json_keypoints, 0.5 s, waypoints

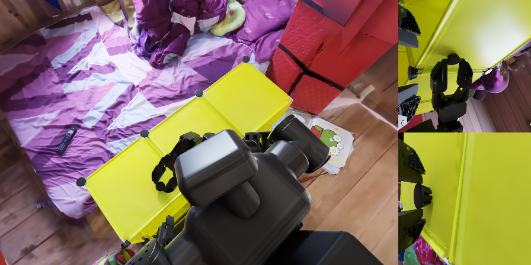R 253 111 14, -9 73 -68, -99 -16 -4, 40. L 129 175 61, 70 -61 -37, -1 -53 85, 55. Camera 27 103 963, 29 -26 -92, -67 -75 0
{"right": {"points": [263.4, 23.9, 95.6, 282.5, 115.8, 15.1, 223.5, 106.4, 12.6]}, "left": {"points": [44.9, 247.9, 105.4, 128.7, 155.0, 93.0, 129.7, 194.8, 29.2]}}

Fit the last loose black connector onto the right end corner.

{"right": {"points": [252.7, -8.2, 151.2, 291.4, 73.3, 69.0, 249.2, 66.6, 54.8]}, "left": {"points": [45.0, 248.0, 105.4, 128.7, 154.8, 93.2, 129.7, 195.0, 28.9]}}
